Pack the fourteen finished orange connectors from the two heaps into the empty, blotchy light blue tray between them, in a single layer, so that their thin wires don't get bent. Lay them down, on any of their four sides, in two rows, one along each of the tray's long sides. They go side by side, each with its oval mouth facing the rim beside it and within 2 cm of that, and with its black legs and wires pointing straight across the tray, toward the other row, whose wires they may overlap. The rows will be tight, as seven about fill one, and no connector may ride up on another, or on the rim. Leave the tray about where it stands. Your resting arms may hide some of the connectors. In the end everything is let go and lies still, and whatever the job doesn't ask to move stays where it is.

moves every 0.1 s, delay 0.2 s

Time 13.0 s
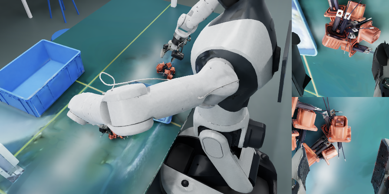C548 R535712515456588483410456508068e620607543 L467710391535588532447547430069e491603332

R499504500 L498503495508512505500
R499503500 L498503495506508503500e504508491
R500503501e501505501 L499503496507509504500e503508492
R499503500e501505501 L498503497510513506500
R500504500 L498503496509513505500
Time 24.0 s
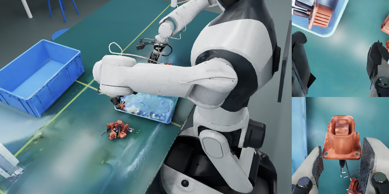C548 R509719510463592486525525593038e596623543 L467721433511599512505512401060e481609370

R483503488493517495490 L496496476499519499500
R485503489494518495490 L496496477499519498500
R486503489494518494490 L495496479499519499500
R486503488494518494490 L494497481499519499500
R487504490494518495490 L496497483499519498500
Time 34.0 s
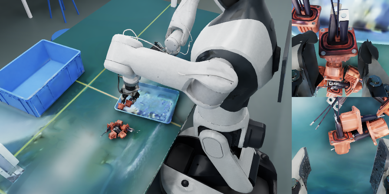C548 R535720507487594531560483578064e571597526 L481727442488599502595512471039e485606387

R512525500502502501494 L497516499
R506525503 L498515499
R498520506 L499512499
R499517506 L498510499
R499512504 L498507499
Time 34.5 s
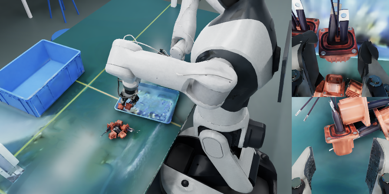C548 R540731505486594532564484575055e565605525 L481735443489599503595511470039e484611390

R500509503 L498506499
R499505501500500501470 L498503500500500500514
R500502501500500500470 L497501500500500500506
R500501501500500500480e497498496 L497500500
R500500501500500500489
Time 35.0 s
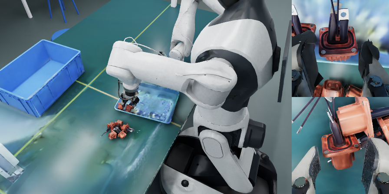C548 R540736506486594532564484575036e564609524 L481737443489599503595511470047e485613390

R499500501501500500489
R499500501501500500489
hold
R500494500 L499496499
R501487499 L500492499
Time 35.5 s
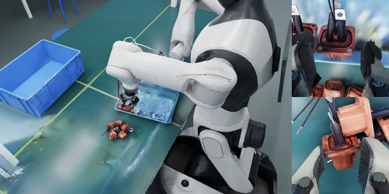C548 R540736506486594532564484575036e563608524 L480737443489599503595511470045e484613390

R502475496 L500486500
R501468495 L501481500e498492490
R500463494 L500476502500500500510e498489487
R501462494 L501475502500500500510
R500476496 L501484503501500500507
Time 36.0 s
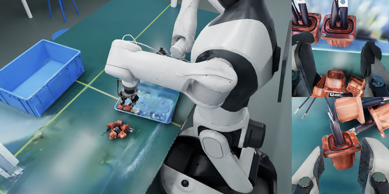C548 R541726505486594533564483575036e566601524 L480732442489599502595511470046e484610388

R499491499e503489496 L501494502
L502499500
L501499501
hold
hold
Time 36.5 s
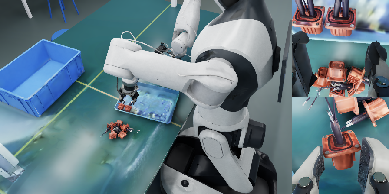C548 R541718504486593533564484575036e569593522 L480727442489599502595511470054e484607385

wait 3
R490501496499495499490 L499499497
R481502492498489498490 L499499494
R470502490499484498490 L499499491500501501507
R468503488499482497490e482494477 L498500490499501501507
R466501488499480498490e483492475 L498500489499502502508
R467498491499480499490 L497500489499502502505
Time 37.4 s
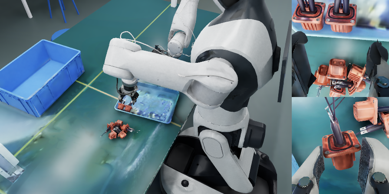C548 R532720499484595526546484587036e565592518 L480726440488599503594512470060e484606384

R470499492499481499490 L498500488499502502506
R471499492499481499490 L497500488499502503500
R474500493500480499490 L498500487499503503500
R475500494500480500490 L498499487499503503500
R478501494500481500490e495503494 L498499488499503503500
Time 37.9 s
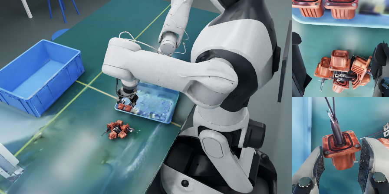C548 R519720494479596517515486598036e560590509 L478725436484599502593516466067e483604381

R479501495500481500490e495504497 L498500488499503503500
R481503493499481501490 L498500488499502503500
R482503495499481501490 L498500489499502502500e499500491
R485504496500481501490 L498500490e498501491
R485503496501480502490 L500500491500501501500
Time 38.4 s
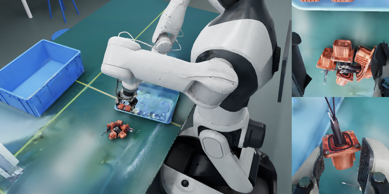C548 R509720489474597506475488596036e556591505 L476725430478598502590521461067e483602379

R486503495500480502490 L500500492
R486503496500481502490e497506501 L499500491
R487503498501481503490e498507503 L498500491
R489503496500482503490 L499500492
R494502498500489502490 L500500495
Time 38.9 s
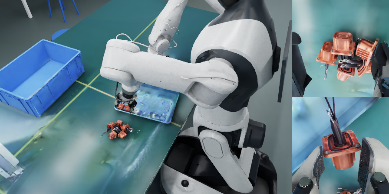C548 R503721487471596497446486583036e554592502 L475724427477597503589522460067e483601375

R494502499500489502490 L500501495
R493502498500485503490 L500501494
R494502499501489503490 L500501494
R495502498501488503490 L500500495
R494502497501483504490 L500500495
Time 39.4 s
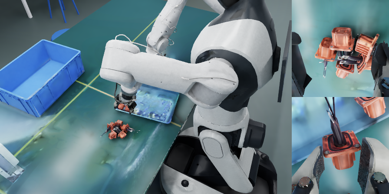C548 R500722486468594490428483567036e554594502 L475724425477597503589522460067e483601374

R494502499501484504490e500505505 L500500495
R495502499501487503490e501506507 L500501495
R496501498499493502490 L500501496
R497501499 L500501497
R499500500 L501501498
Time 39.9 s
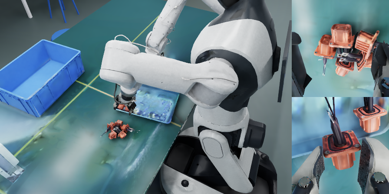C548 R498723486467593484415477547036e553595503 L475724424477597503589522460067e483600373

L501501498
L501501498
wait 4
R499501500 L497500499499500499500
R499502499 L495501497498501498500
R498502499 L492501497497500498500
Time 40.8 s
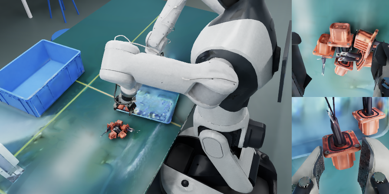C548 R497723486466593483414477546036e553595503 L475724423478597502589521460067e483600372

R498501499 L492501497497500498500
R498501499 L492501497498500498500
R498502498 L493502497498500497500
R498502498 L493502496498500497500
R498502498 L492502497498500497493
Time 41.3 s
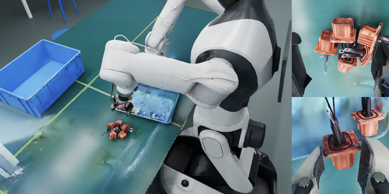C548 R497724486466592483414477546036e553596503 L471724421482598498589515458067e483601373

R498502499 L493502497497500497493
R498503498 L493502497497499498500
R498503498 L493502497498500498500
R498503498 L493502496498500497500
R498502499 L493502496498500497500
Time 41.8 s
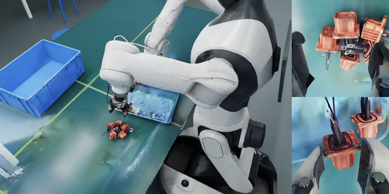C548 R496724485466592483414477546036e552597503 L469725420487599494590510457061e483602374

R498503499 L493502497498500497500
R499503499 L493502498498500497500
R499503499 L493502497498500498500
R499503499 L493502497497500497500
R498504499 L494503497497500497500
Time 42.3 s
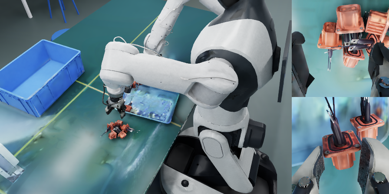C548 R495726485466592482414477546036e552598503 L465726418492599491590504456061e483603374

R499504499 L493502498498500498500
R499503499 L494502497498500497500
R499502499 L495502498
R499503500 L495502498499500498493
R499503500 L495503497498500497493
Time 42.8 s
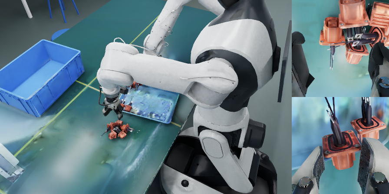C548 R495727484466592482414477546036e551600503 L462726417496599487590497456061e482605376

R499504500 L493503497498500497500
R499504500500499500490 L494503497498500498500
R499504500 L494503497498500498500
R499503500 L495502498498500497500
R500503499 L495503498498500497500
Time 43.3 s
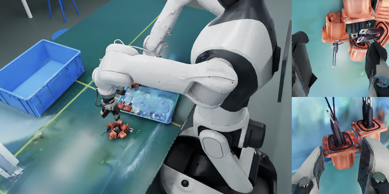C548 R494728484466592482414478546036e551601503 L460727415500599484589492455055e482607378

R500503499 L495504498498500498500
R500503500 L495504497498500497500
R499503500 L494504497498500497500
R499504500 L494504497498500498500
R499504500 L497505498498500498500
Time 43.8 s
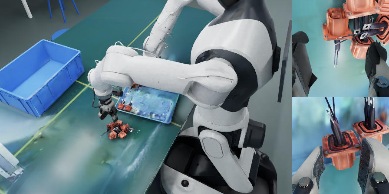C548 R495730484467592482414478546036e550602503 L457729413505598480588486455055e482611380

R499504500 L498506498498500497500
R499503500 L498507498498500497500
R499503500 L498507498498500498500
R499503500 L500508499
R499504500 L501508499
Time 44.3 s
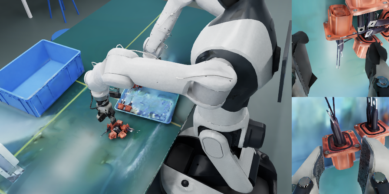C548 R495731484467593482414478546036e550604503 L455731412509597477587481455055e482615382

R499504500 L501508499
R499503500 L500506499
R499502500 L501506499500500500495
R499503500e501504504 L500506499
R499503500e501504504 L500506499
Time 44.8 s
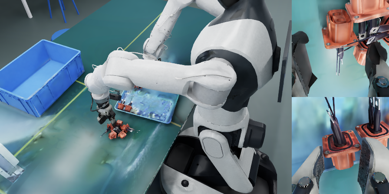C548 R495733484467593482414478546036e549605503 L456734411510597476587480455054e482618383

R499503500 L500507500
R499502501 L501507500
R499502501 L501506500
R499502501 L500505500
R499502501 L500503500
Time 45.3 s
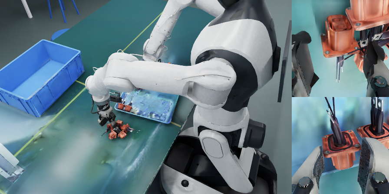C548 R495734484467593482414478545036e549606504 L456738410510596476587480455050e482620384

hold
hold
hold
R499500501500500500514 L500501501501500500475
R499500500500500500508 L500501501501500500475
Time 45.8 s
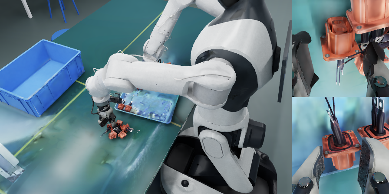C548 R495734484467592482414478546036e549607504 L456738410510597476587480455050e482620384

R500500500500500500505 L499500501500500500484
L498499502500500501488
L500499501500500500488
L500499501500500500488
R500492500 L500490502
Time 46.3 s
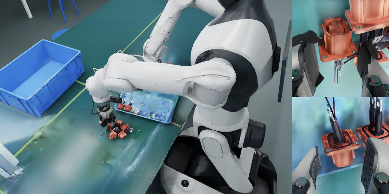C548 R494734484466592482414478546044e550606504 L456738410510597476587480455038e482619383

R500485500 L499480503
R499473500500500500510 L497466504
R499466500500500500510 L496457505
R498476501500500501507 L497471504
R498490501e505494506 L498489501
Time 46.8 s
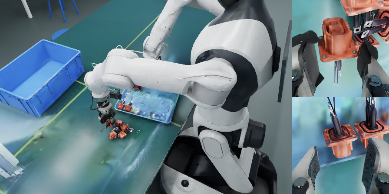C548 R495726484467593482413478545052e551601504 L456727412510596476587479455038e482614382

Re503500505
hold
hold
hold
R510500504 L500500500503522495490
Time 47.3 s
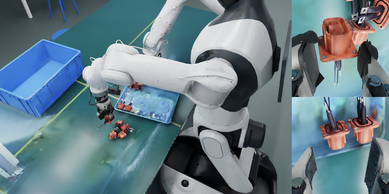C548 R494723484466592482414478545053e553597505 L456724412510597476587480455038e483610382

R519499508501501500500 L500500500506544490490
R528499513503501499507 L504501502507554486490
R532498514503500499507 L504498496505564485490e508485524
R533498514504500498509 L505497492505572482490e508486523
R531498514505500498505 L508496489504580480490e508487523
R528498513506500498507e510491508 L518495487501569483490e507485515
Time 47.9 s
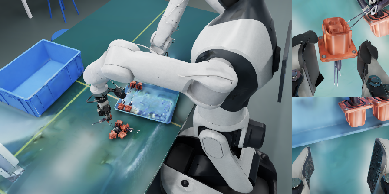C548 R506724488467593485414477545059e556594507 L453726415506598483549482414038e483607384

R528498514507500498505e510492507 L526494487498554488490e506483507
R525498511507500498500 L529496496500536495490
R525498510509500497500 L527498509505523499490
R523498510510500496500 L526499514506520501490
R522499509511499496500 L525499514506519501490
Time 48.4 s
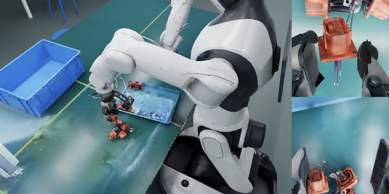C548 R520723494471596496413475542067e560589508 L459725414505598483469486406038e486601388

R519499509511499497500 L525499513505519501490
R519499508510500497500 L522499512505519502490
R517498508509500497500e498498494 L521499512505520502490
R516498507508500497500e498499496 L520499511504520502490
R514499505506500498500 L519500511504520503490
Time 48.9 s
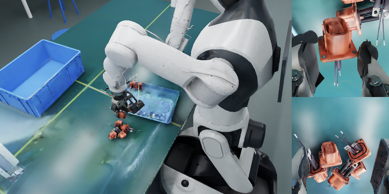C548 R531723499477596514411473538067e558587502 L469725421497600493439492421038e488595388

R514499505505499498500 L518500510504520504490
R514499506505499498500 L517500508503519504490
R513499507505500498500 L515500507503519504490
R512499506503500499500 L514500506502520504490
R511499505 L513501505502520504490
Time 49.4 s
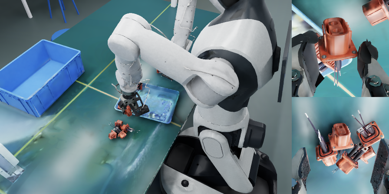C548 R538723501481595524410473534067e557586500 L477725426489599502416492446038e490591391

R510499505 L512501505502519505490
R509499505 L512501504501519506490
R508499505 L511500504500519506490
R508499504 L510500504500519506490
R504499503 L505500502500511504490e503500505
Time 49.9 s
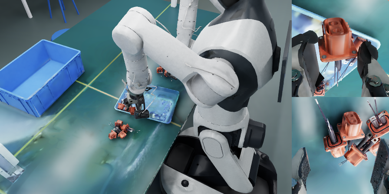C548 R544723504482595525410473534067e557586500 L484725430482598511403484481038e494588397

R504499502 L505501501500511504490e503500505
R504499503 L506501504501515505490
R504499502 L507501501500511503490
R503499503 L505500501499512505490
R503499503 L504500503500516507490
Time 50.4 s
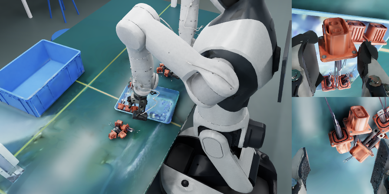C548 R546723504482595525410474534067e557586501 L486725432477596517403477501038e497588401

R504499503 L506501502499517507490
R503499502 L504501500499515507490
R502499502 L503501501499509504490
R500499501 L502501499e506499507
hold
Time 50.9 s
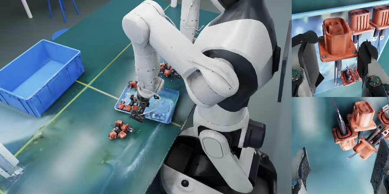C548 R548723505482595525410474534067e558586501 L488725433472593523409466526038e501588407

hold
hold
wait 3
R495503506494501497500 L499502505501500499490
R491506512486502495500 L498503510
R485505520485504496493 L497506515502500499490
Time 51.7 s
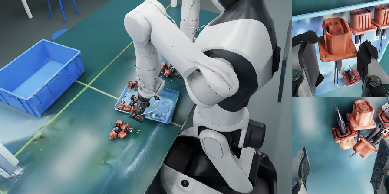C548 R549723505483596523409475534067e559586503 L489725433472593523410466526038e502588409

R486505520485504496493 L499508517
R486506519484503495491 L500510515502501499490
R488508519484503495495 L500511513
R488511518485504495493 L500513508501501500490
R490513516485504494495 L500513504501501500490
